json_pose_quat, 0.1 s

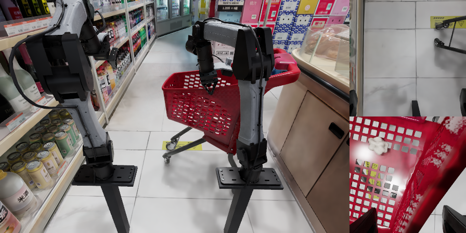R 319 -140 626, 11 -24 -96, -99 -1 -11, 62. L 280 296 733, 45 1 -89, 1 -100 0, 98. Camera -424 -10 971, 83 3 -56, 3 -100 -1
{"right": {"position": [0.319, -0.140, 0.626], "rotation": [0.046, 0.699, -0.703, 0.126], "gripper": 0.062}, "left": {"position": [0.280, 0.296, 0.733], "rotation": [0.002, -0.972, -0.006, -0.233], "gripper": 0.098}}

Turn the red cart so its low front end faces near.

{"right": {"position": [0.314, -0.147, 0.609], "rotation": [0.075, 0.697, -0.706, 0.099], "gripper": 0.061}}
